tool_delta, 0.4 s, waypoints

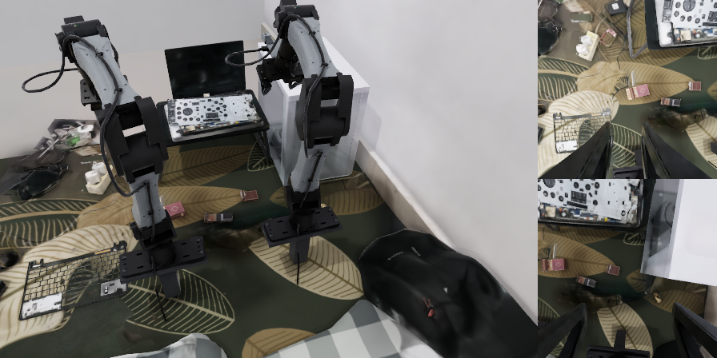R 31 507 934, -19 90 40, 91 1 41, 79. L -374 502 800, -9 90 43, 97 -1 23, 30. Camera 942, 1 67 74, 100 -1 0

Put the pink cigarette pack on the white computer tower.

R493464533505502480499 L486512507489506519470
